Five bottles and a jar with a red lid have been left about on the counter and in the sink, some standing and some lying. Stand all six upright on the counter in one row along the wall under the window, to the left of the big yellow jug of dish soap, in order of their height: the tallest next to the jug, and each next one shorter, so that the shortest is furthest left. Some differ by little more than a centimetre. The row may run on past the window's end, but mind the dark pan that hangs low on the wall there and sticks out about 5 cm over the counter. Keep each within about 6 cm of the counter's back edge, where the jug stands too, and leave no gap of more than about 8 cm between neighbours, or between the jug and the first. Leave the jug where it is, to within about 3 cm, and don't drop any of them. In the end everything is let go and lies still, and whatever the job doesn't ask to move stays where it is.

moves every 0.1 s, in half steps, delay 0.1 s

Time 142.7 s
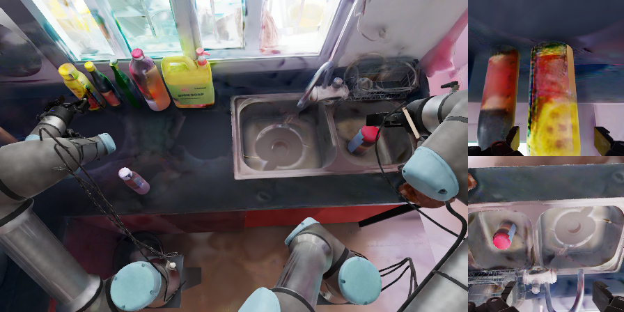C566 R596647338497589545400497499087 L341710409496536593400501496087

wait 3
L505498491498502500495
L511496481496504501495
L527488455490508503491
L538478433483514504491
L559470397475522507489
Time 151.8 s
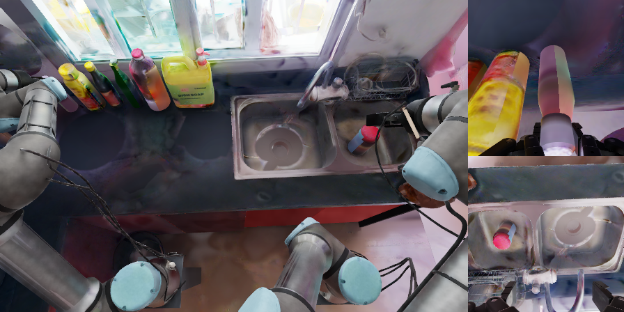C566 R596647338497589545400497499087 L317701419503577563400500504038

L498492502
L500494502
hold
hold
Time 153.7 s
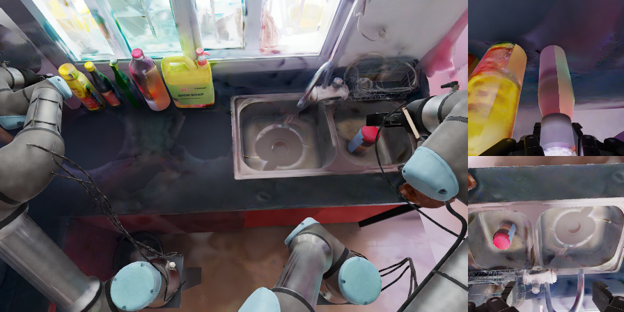C566 R596647338497589545400497499087 L317705424502577564400500504038

L500508498
L500506498
hold
hold
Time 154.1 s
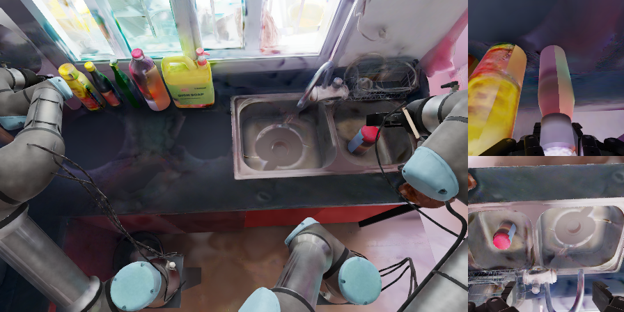C566 R596647338497589545400497499087 L317706424502577564400500504038

L500502498500500498522
L500500498500500498522
L500500498500500498522
L500500498500500500522
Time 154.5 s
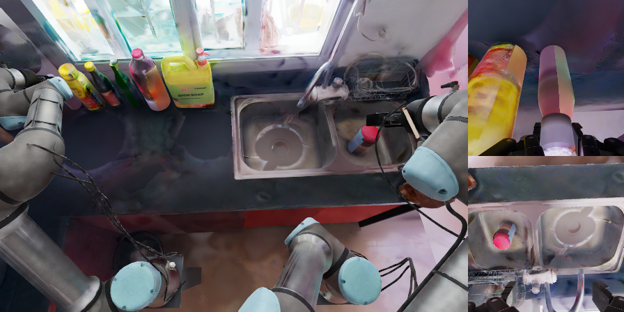C566 R596647338497589545400497499087 L317706424503577564400500504038

L499494494500500500521
L499488490500500500507
L499476480
L498462473
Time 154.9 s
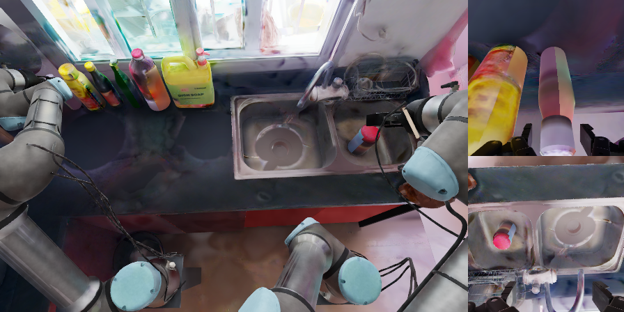C566 R596647338497589545400497499087 L317706423503577564400501504060

L497448461
L497438453
L498440455
L498444459
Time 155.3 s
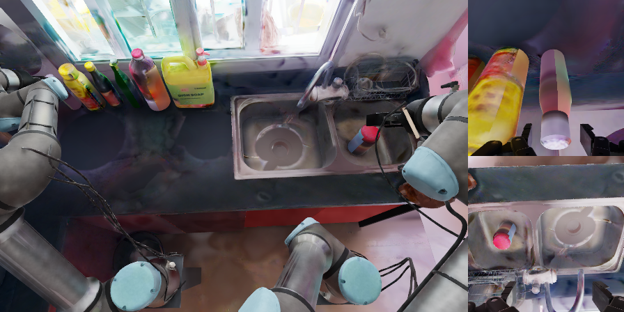C566 R596647338497589545400497499087 L317700419503577564400501504060

L498460471
L499472482
L499482490
L501488496
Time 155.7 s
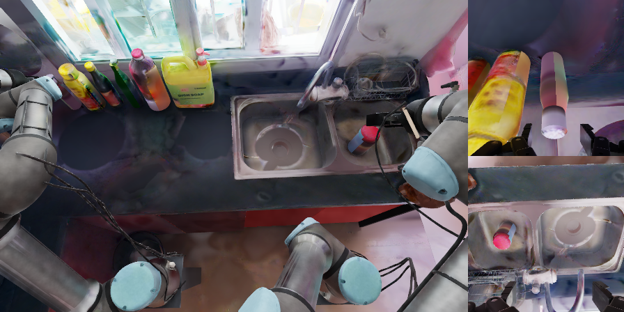C566 R596647338497589545400497499087 L317696415503577564400501504060

L500490498
L500494500
L500496500
hold
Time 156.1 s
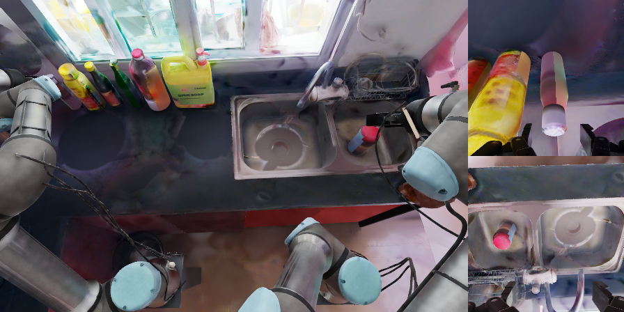C566 R596647338497589545400497499087 L317695415503577564400500504060

hold
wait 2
L507502495500502500505
L516504488500506502505
L543508470500512502511
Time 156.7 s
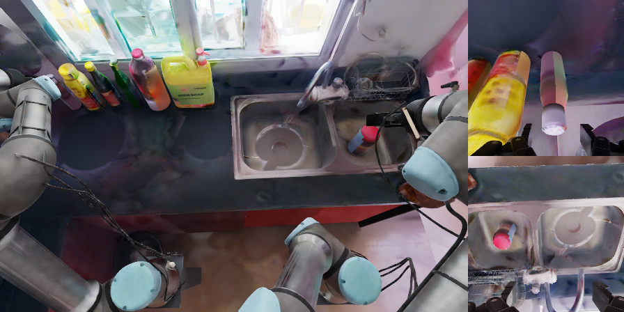C566 R596647338497589545400497499087 L317695415503577564400500504060

L569512455500518502511
L613518443497524504514
L647522434497528504511
L681526437498528502513
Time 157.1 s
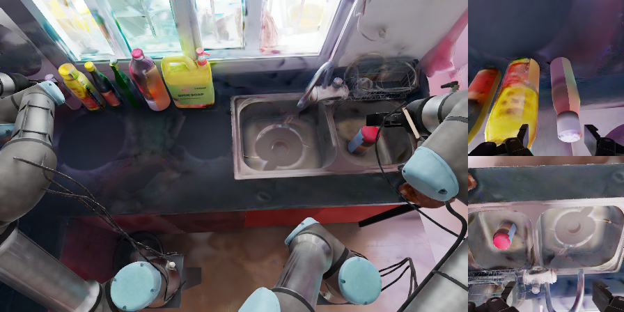C566 R596647338497589545400497499087 L326697409507577563401499512071

L702528442498528502511
L715530450498526502513
L724532457496524499510
L728532462496522499508
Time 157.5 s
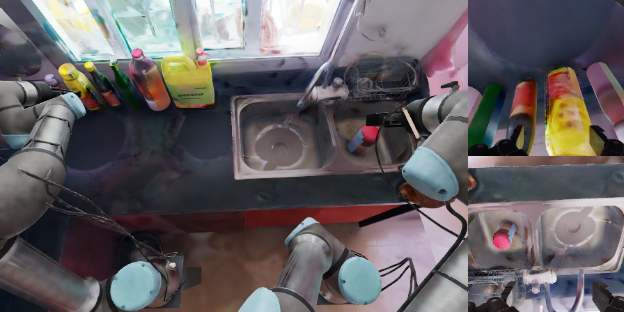C566 R596647338497589545400497499087 L351700403513578561403498524081

L729532466496522499505
L729532466496522499500
L729532466498522500500
L729532466498522500500
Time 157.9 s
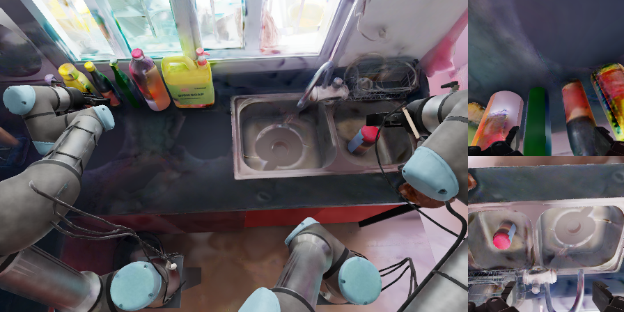C566 R596647338497589545400497499087 L378704399519579559405499532087

L729532466498522498500
L729534466498520498500
L729534466498520498500
L729534468498520498500
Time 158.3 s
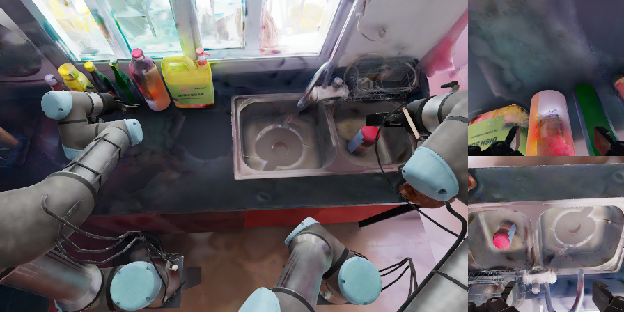C566 R596647338497589545400497499087 L406708395525579556409500541087

L729534468500520498500
L729532468500520498500
L729532470501520496500
L729532470501520496500
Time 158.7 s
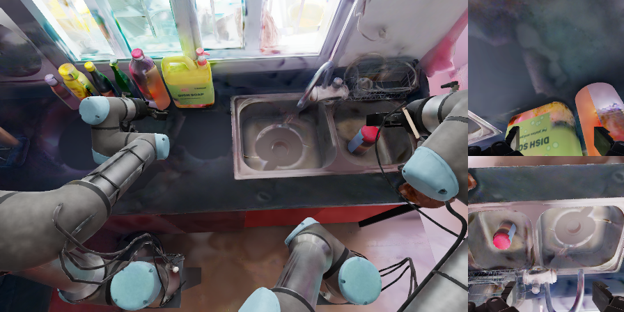C566 R596647338497589545400497499087 L433712392530579554412500548087

L729534470501520496500
L729534470501520496500
L729538470501520496500
L729538470501520496500
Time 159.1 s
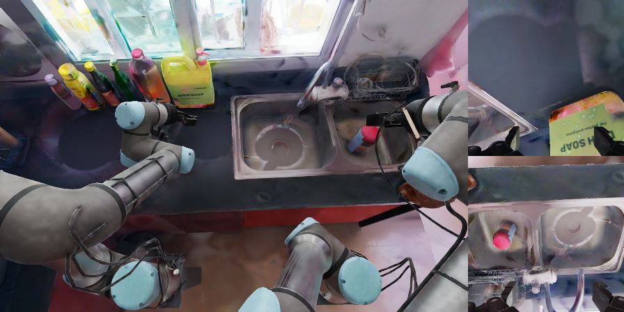C566 R596647338497589545400497499087 L461715388536578552417501556087

L730538470501520496500
L730538472501518496500
L730538472501518496500
L732536474501518496500
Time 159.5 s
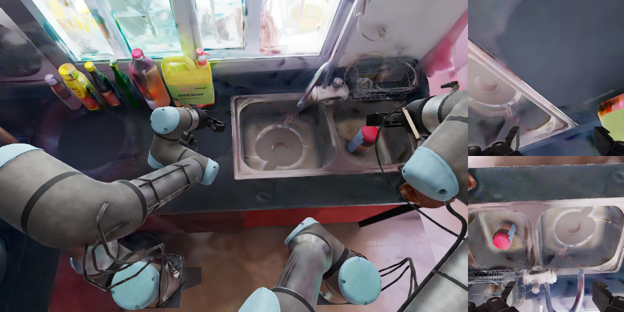C566 R596647338497589545400497499087 L488720385541577549422502562087

L732536472503518496500
L732538472503518496500
L732538472503518494500
L732538472503518494500
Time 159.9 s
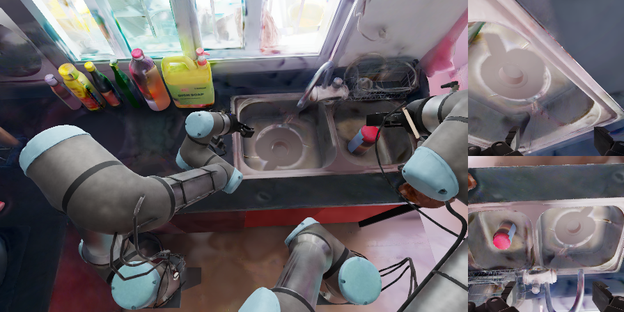C566 R596647338497589545400497499087 L516724382546576546427503568087

L732538472503518494500
L732540474503518494500
L732540474503518494500
L731538478503518494500
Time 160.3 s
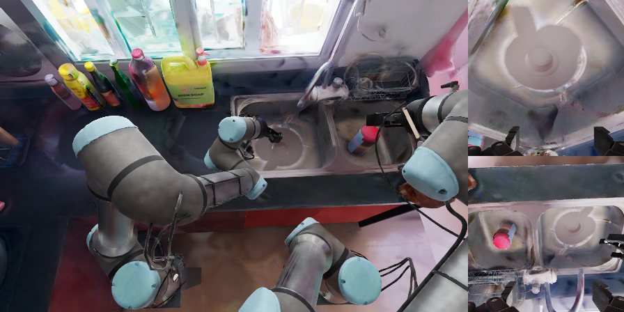C566 R596647338497589545400497499087 L544728379551574544432504573087

L733538481503518494500
L732536484505520497500
L732536488505520497500
L731534494504522499500
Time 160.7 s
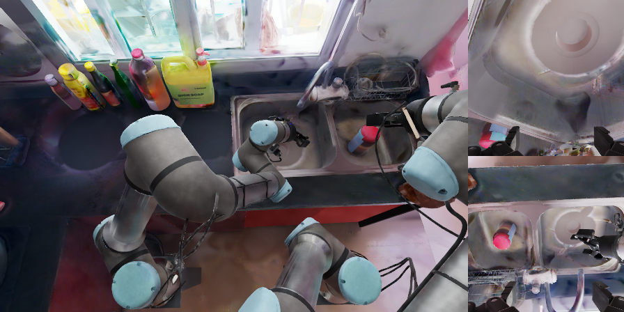C566 R596647338497589545400497499087 L571732377556572541438504578087

L731532498504524501500
L728530504504524501500
L727528506504526501500
L721526509504526501500
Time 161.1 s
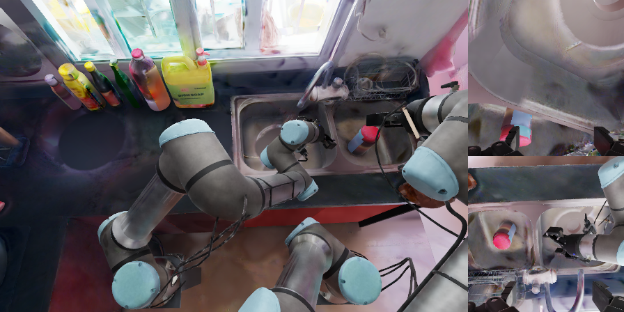C566 R596647338497589545400497499087 L599736378560571537446502584087

L714524512504526501500
L688522511504522501500
L664520509502520500500
L624516506502516500500
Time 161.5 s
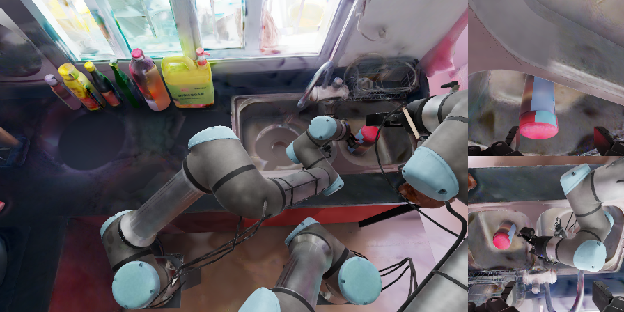C566 R596647338497589545400497499087 L624738380563571532455501589087

L592514503502512500500
L558510502500508502500
L534508501
L518506499
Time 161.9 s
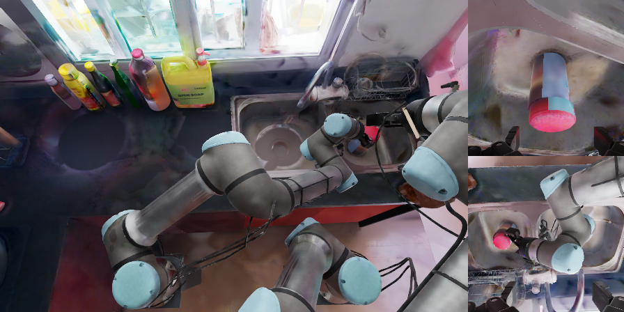C566 R596647338497589545400497499087 L634739380565571529459500591087

L510506499
L506506499
L502506498
L500504498
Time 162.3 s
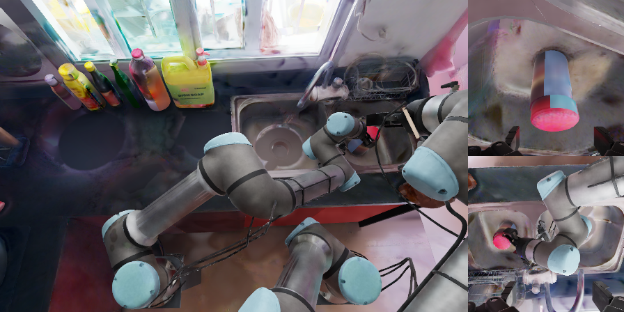C566 R596647338497589545400497499087 L635739380564571528459500591087

hold
hold
hold
hold
L505506505
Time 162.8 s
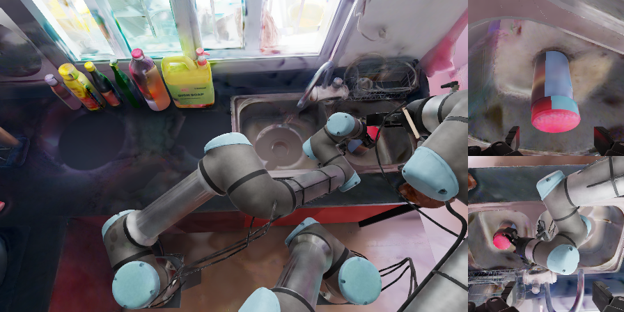C566 R596647338497589545400497499087 L635740380564571528460500591087

L511510510
L528526518
L543542526
L550550529
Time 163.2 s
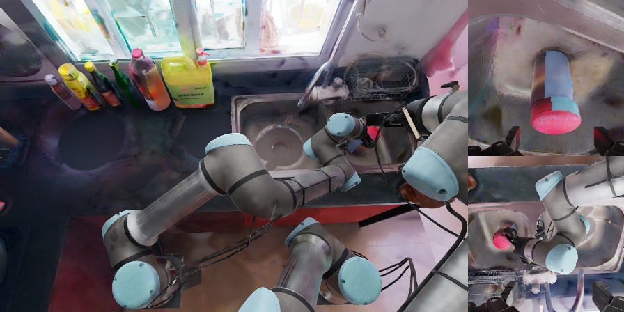C566 R596647338497589545400497499087 L637742381564571528460500591087

L552554530
L547550525
L541544522
L536538519
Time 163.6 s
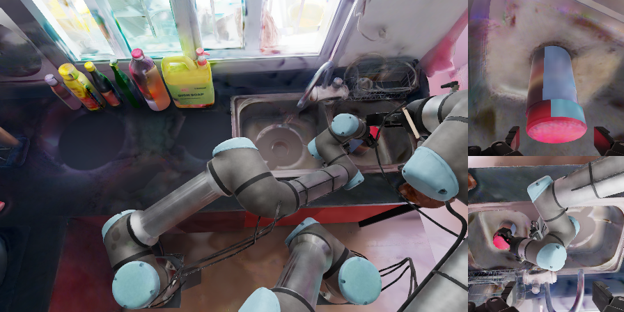C566 R596647338497589545400497499087 L643748384564571528460500591087

L532536517
L528530514
L527528512
L519520509
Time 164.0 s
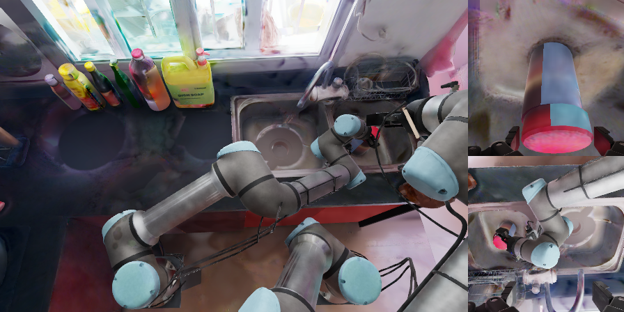C566 R596647338497589545400497499087 L647752386564571528460500591087

L513512506
L506504503500498498460
L500498502502498498460
L498498500502498500460
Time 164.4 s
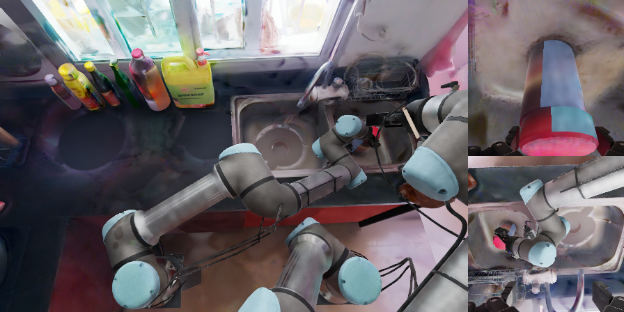C566 R596647338497589545400497499087 L649754387564571528459500591087

hold
L498496500500500500460
L500496500500500500460
L500496502500500500460
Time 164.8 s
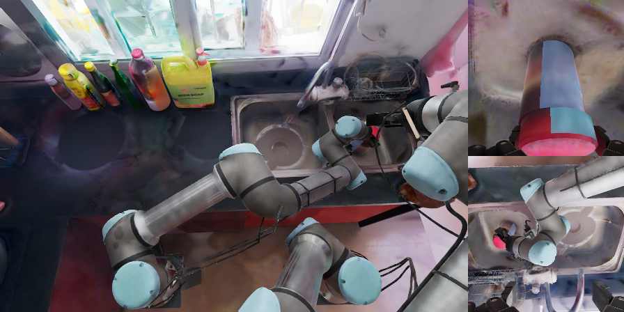C566 R596647338497589545400497499087 L648754387564571529459500591081

L500496502
L500496502
L500496502
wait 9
L500492498
L500486498
L498464498
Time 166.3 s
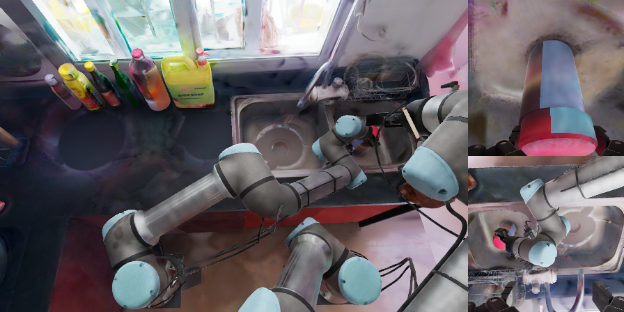C566 R596647338497589545400497499087 L648753387564571529459500591081

L496448497
L488418496
L480394497
L464368495
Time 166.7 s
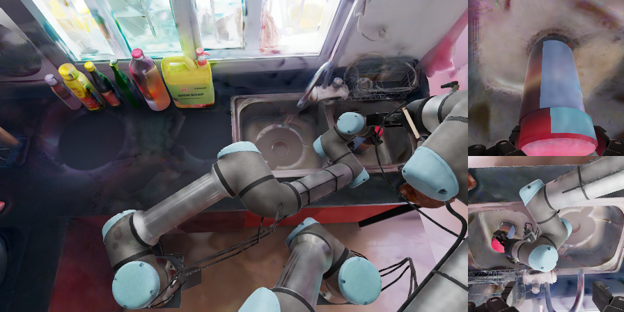C566 R596647338497589545400497499087 L648745387565571529459500591081

L450348493498498500490
L431338490
L415334488498494500490
L395340485498492500490
